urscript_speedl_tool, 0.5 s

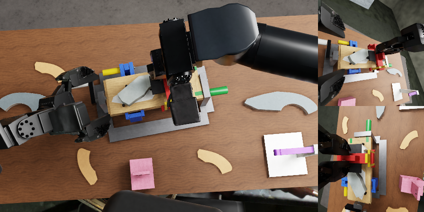R 23 875 254, -2 99 11, -98 0 -18, 14. L -120 871 201, 60 67 43, 27 34 -90, 82. Camera 1266, 0 98 20, 100 0 0

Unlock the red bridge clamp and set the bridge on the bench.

speedl(in_tool([0.000, 0.001, 0.000, 0.00, 0.00, 0.00]), a=5) # right
rq_move(255) # right
speedl(in_tool([0.190, 0.074, 0.061, -0.21, 0.39, 0.01]), a=5) # left
rq_move(0) # left
